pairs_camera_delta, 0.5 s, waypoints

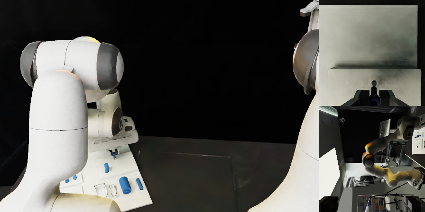R 370 -197 795, -92 29 -25, 10 82 57, 78. L -182 184 1227, 0 84 55, 94 -18 28, 11. Camera 880, 0 -84 -54

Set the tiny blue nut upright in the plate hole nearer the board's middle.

R: position x=+0 y=+0 z=+0 | L: position x=-19 y=-6 z=-35 rotation rx=-0.1 ry=+0.0 rz=+0.1 grip=-8
